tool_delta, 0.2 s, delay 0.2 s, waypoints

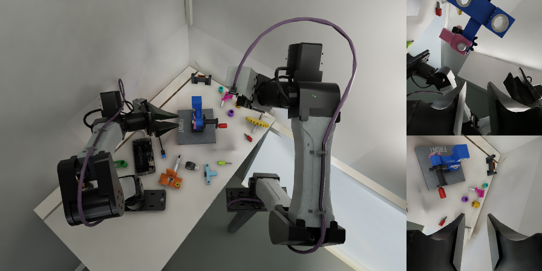R 115 520 399, -64 57 52, 21 -52 83, 30. L -86 663 404, 90 25 36, 3 -86 51, 29. Camera 837, 1 88 47, 100 -1 0

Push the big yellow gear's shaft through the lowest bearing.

R503498491498499499501 L500503499500502507499
